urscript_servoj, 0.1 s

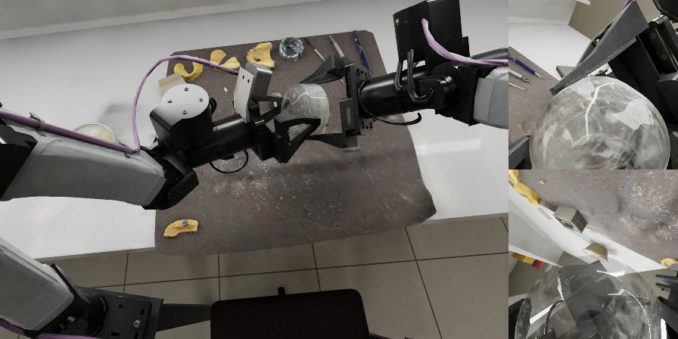R joints 23 106 70 -15 -48 104, 356 -19 144, 8 85 -52, -86 -20 -46, 83. L joints -33 105 36 61 25 -25, 344 4 152, 53 -84 -13, -71 -52 47, 90. Camera 58 4 556, 40 12 -91, 14 -99 -7
servoj([0.4100, 1.8587, 1.2150, -0.2583, -0.8436, 1.8097]) # right
rq_move(18) # right
servoj([-0.5775, 1.8244, 0.6198, 1.0676, 0.4305, -0.4381]) # left
rq_move(0) # left

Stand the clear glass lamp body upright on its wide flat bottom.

rq_move(47) # right
servoj([-0.5886, 1.8415, 0.6395, 1.0615, 0.4163, -0.4420]) # left
